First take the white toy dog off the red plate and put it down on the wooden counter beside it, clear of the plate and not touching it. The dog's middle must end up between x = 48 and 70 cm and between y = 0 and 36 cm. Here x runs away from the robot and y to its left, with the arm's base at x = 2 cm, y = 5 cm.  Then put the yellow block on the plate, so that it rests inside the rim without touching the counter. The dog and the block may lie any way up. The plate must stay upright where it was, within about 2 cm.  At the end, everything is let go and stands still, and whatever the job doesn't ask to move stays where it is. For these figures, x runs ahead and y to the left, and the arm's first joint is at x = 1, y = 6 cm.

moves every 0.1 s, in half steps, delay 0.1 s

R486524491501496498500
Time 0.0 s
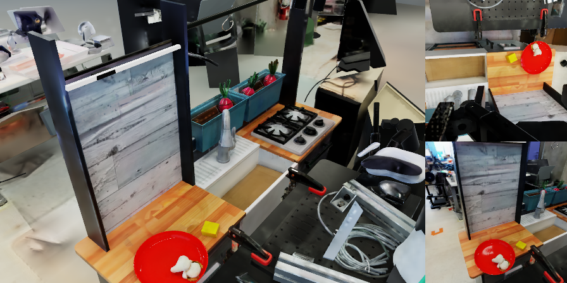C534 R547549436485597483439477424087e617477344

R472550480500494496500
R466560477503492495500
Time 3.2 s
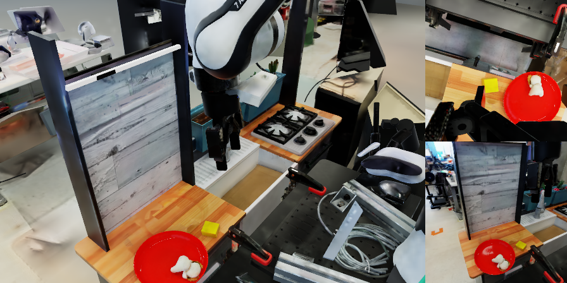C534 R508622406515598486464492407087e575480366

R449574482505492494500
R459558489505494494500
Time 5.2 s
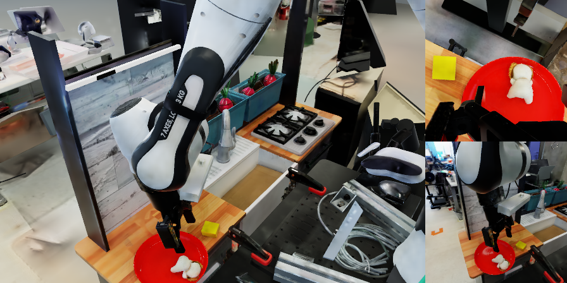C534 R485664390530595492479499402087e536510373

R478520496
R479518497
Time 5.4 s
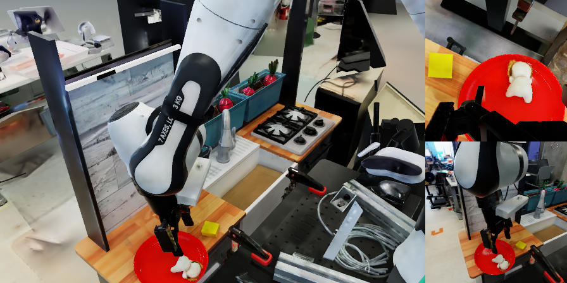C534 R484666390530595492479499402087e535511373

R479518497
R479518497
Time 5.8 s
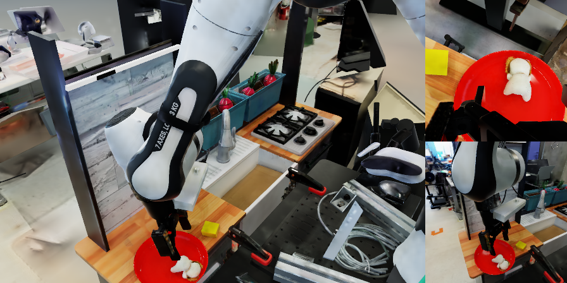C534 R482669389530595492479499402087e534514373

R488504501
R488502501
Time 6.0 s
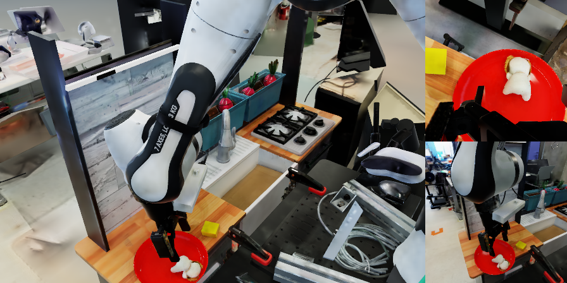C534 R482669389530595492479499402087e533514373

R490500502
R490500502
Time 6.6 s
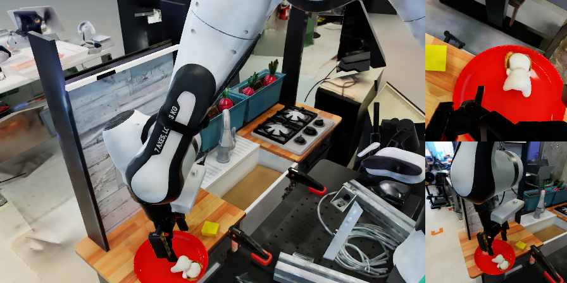C534 R481669389529596494479500402087e533514373

hold
hold
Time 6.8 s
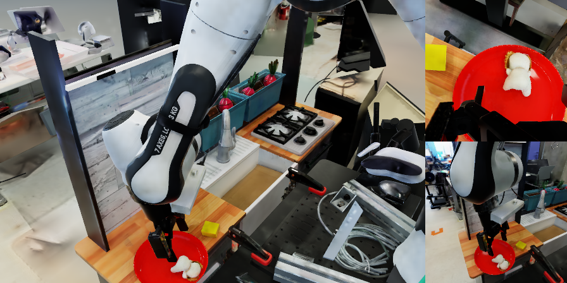C534 R481669389529596494479500402087e533514373

R504524495496502500500
R508546493494504499500
R510566489489506499500
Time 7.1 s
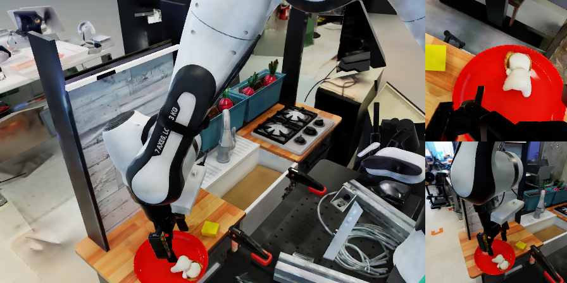C534 R481670389529596494479500402087e533515373

R510580489487508498500
R505574489489508499500
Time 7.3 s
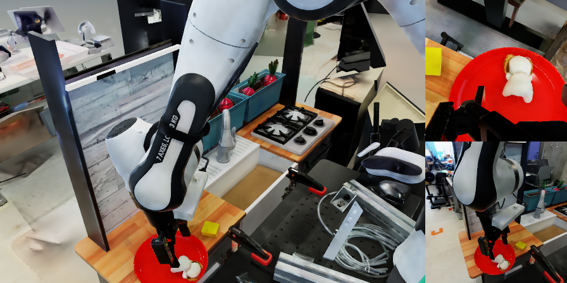C534 R482675388530595493478499402087e531518374

R501564489491506500500
R498548490492504503500
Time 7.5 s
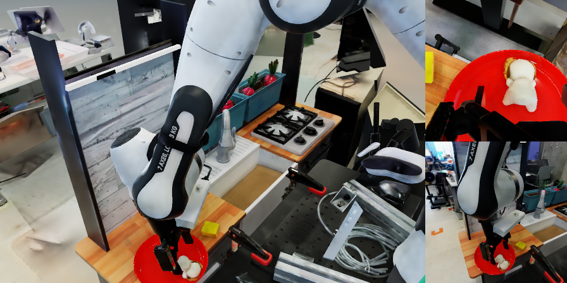C534 R484681388530595491477498403087e530522375

R496534489494502504500
R494518493495502502500
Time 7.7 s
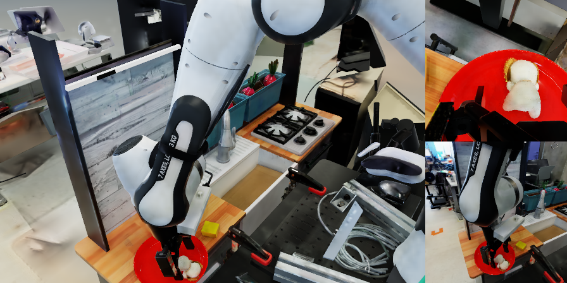C534 R484685387530595490476498403087e528525376

R495508496495502502500
R495502497
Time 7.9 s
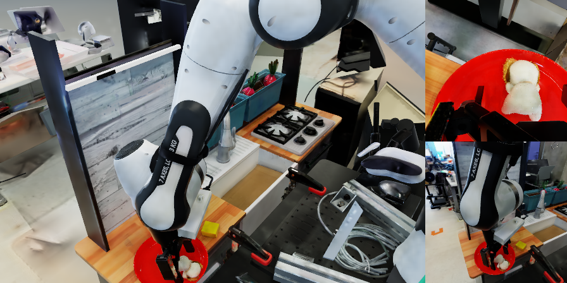C534 R484686387530595490476497403087e528527376

R495498496
R497498496495502502460
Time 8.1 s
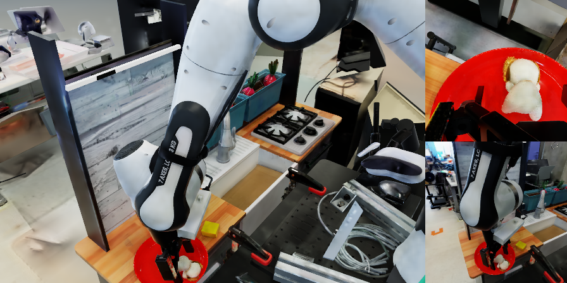C534 R483687387530595490476497403087e528527376

R498498495495502502460
R499498497496502500460
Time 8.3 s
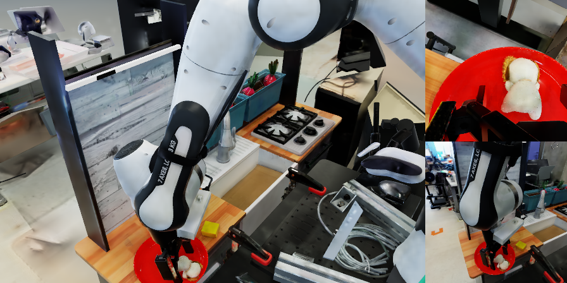C534 R483687387529595490476497403080e528527376

R501498498496500500460
R500498500497498501460
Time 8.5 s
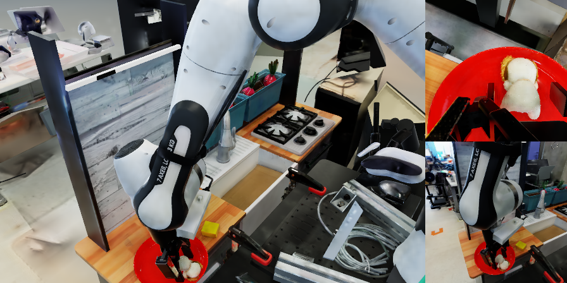C534 R483687387529595489475496403062e528527376

R503500499498498499460
R503500499498500499460
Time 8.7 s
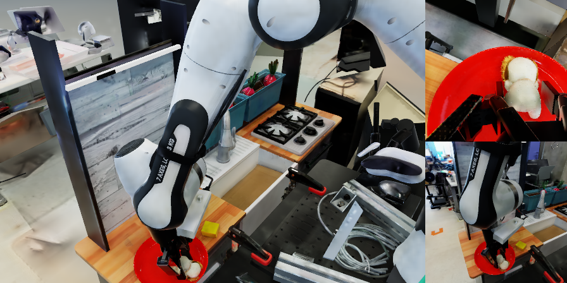C534 R483687387529595488475495403044e528527377

R501500498500500500461
R501500498500500500465
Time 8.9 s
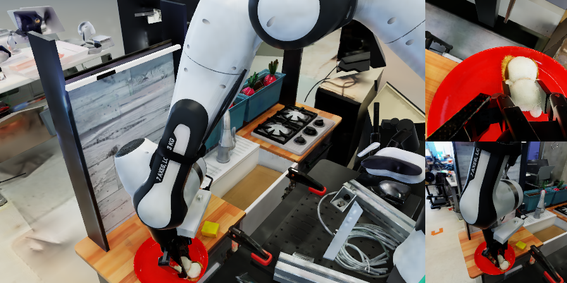C534 R483687387529595488475495403034e528527377

R503500499500500500467
R503500499500500500467
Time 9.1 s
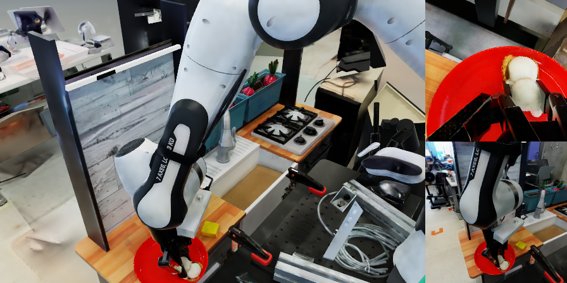C534 R483687387529595488475495403033e528527377

R502500501500500500467
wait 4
R502480501
R502460501
R503428499
R504398497
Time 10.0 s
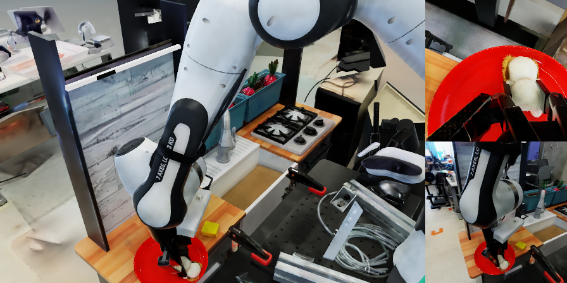C534 R482686387528595488475495403033e528526377

R509406495
R513428495
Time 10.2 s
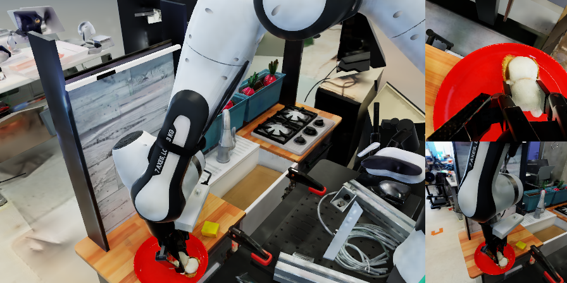C534 R481681387527595488475495403033e530523376

R519454493
R519474493
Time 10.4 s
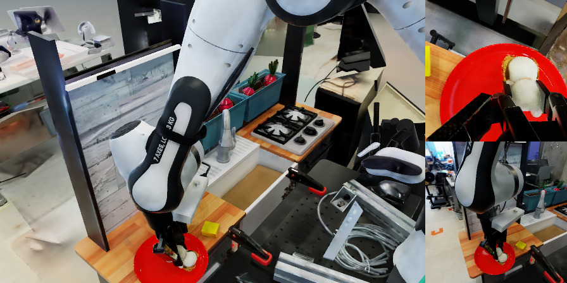C534 R481676387527596488475495403033e531519376

R519484493
R513484495
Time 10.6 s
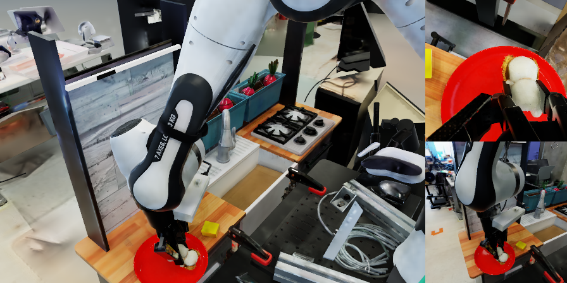C534 R482676387528595488475495403033e532518376

R511482496
R505484498
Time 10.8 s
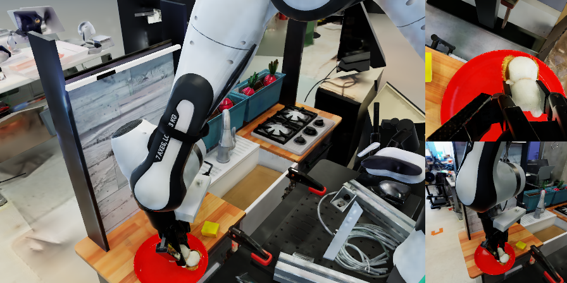C534 R483675387528595488475495403033e532518376

R503488499
R500494500
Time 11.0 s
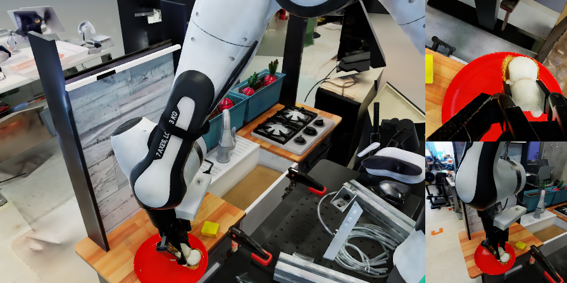C534 R483674386529595488475495403033e533517375

hold
R500504500
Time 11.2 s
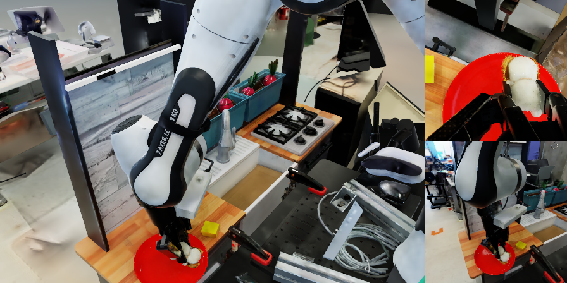C534 R483673386529595488475495403033e533516375

R500506500
R497504501
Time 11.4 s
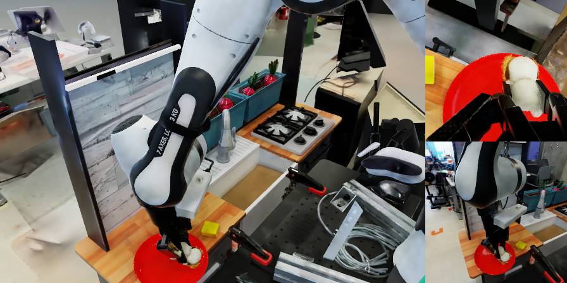C534 R483673386529595488475495403033e533516375

R497504501
R497504501
R497504501
R497504501
R497504501
R497504501
R497504501
R497504501
R497504501
R497504501
R497504501
R493504530503486504490
R490504559506472507490
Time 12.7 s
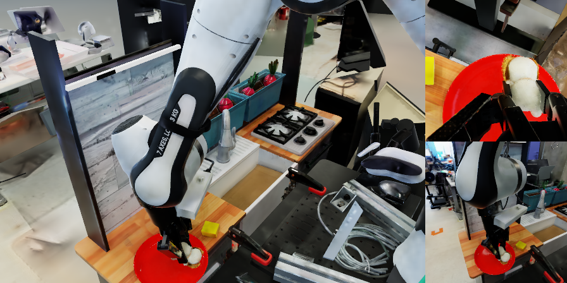C534 R484673386529595488476495403033e533516375

R488504587508462511490
R490504606511456514490
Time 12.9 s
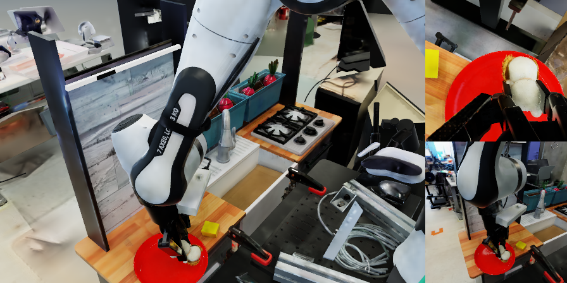C534 R483673390528595489483494402033e533516376

R492504582508466511490
R492504582510464511490
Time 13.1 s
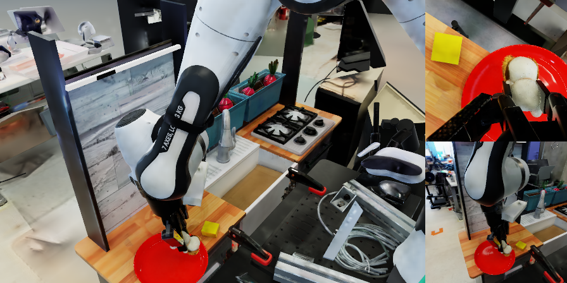C534 R482673397526596493492495400033e534516378

R489504588510460511490
R489504570511466510490
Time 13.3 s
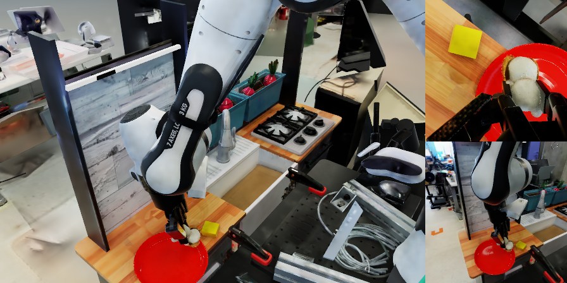C534 R482673402524597496501496400033e534517379

R490504577511464510490
R488504585512460512490
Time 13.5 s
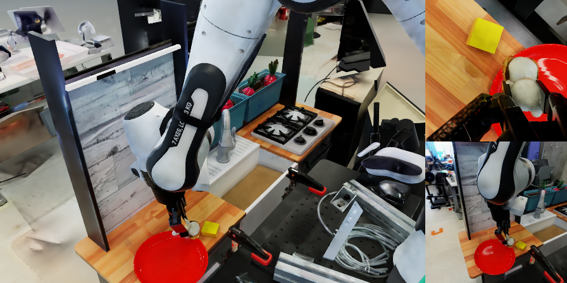C534 R482673407522598500509498400033e535517381

R489504570511466510490
R489502579510464511490
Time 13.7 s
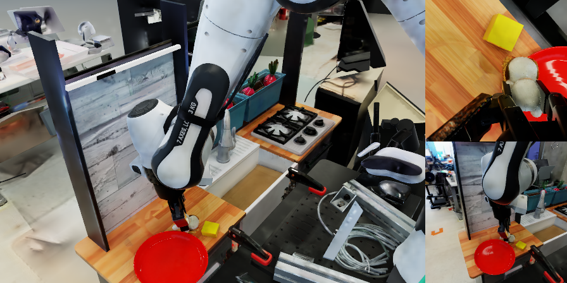C534 R481673413519598503518500402033e535517382

R488502587510460511490
R488502572509466509490
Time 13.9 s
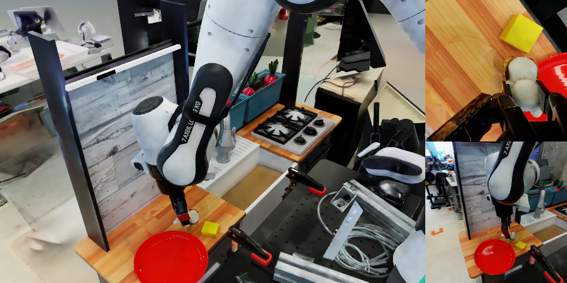C534 R481673418516599506526502404033e536517384

R487504578508464511490
R485506584510458511490
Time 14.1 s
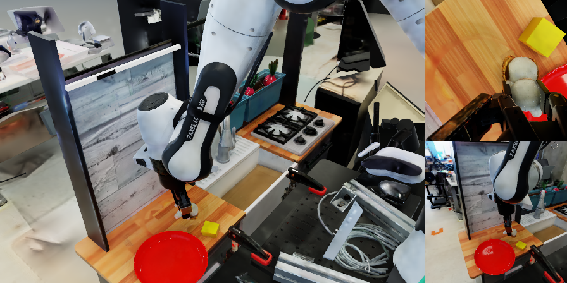C534 R481673423513599509534504406033e537518386

R485506568510466511490
R489522566510466511490
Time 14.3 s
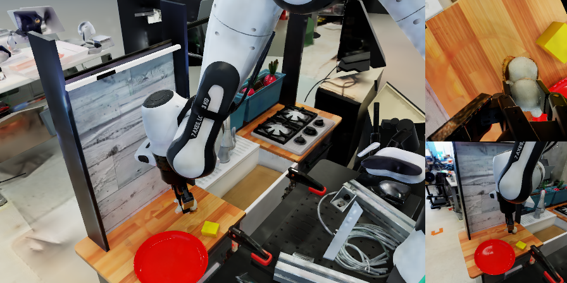C534 R480673429510599511542506410033e537519388

R488534558508466511490
R487538551509466509490
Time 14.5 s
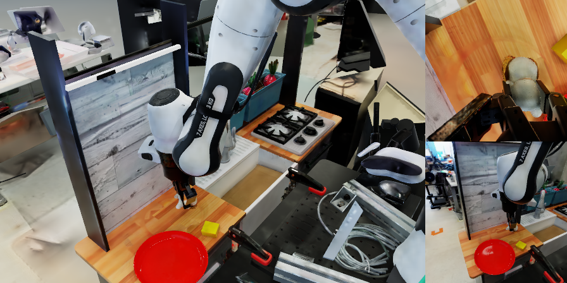C534 R480674433506599513549508413033e538520390

R488544539507476508490
R487542527506484505490
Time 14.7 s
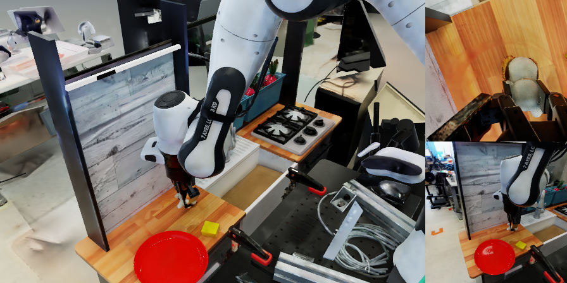C534 R480677436503599514555510417033e538523392

R487538518505490503490
R487530514505492503490
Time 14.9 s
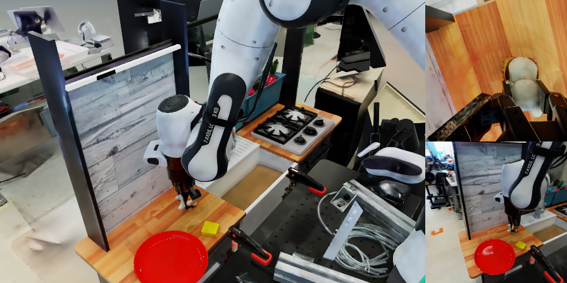C534 R480680438502599515557511418033e537525394

R487524514505494503490
R488520512505494503490
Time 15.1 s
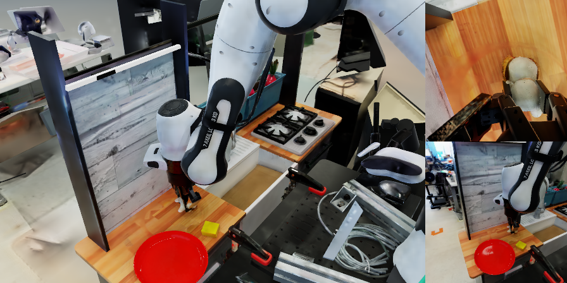C534 R479683438502599514557510419033e536528394

R490518511505494503490
R490514511505494503490
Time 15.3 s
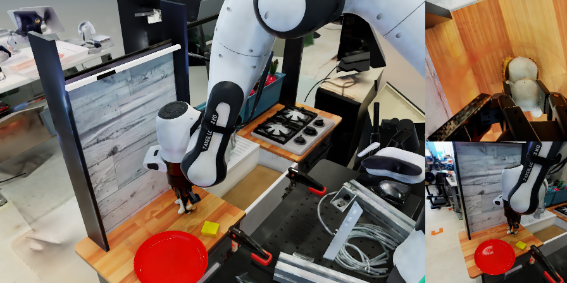C534 R479684438502599514557510419033e536529394

R492514512505494503490
R492516512505494503490
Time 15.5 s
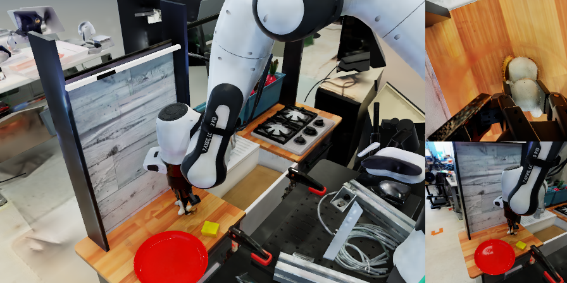C534 R479685438502599514557510419033e536530395

R493512510505496503535
R493508510505496503535
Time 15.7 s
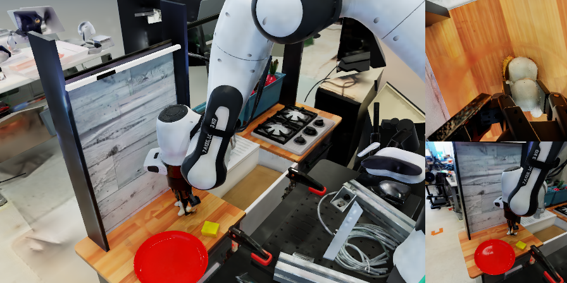C534 R479686438502599514558510419033e536531395

R493504510505496503535
R493500510505496503527
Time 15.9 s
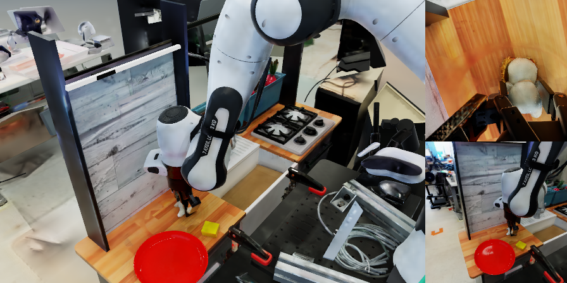C534 R479687438502599514558510419045e535531395

R491500509505496503519
R495500506505496503510
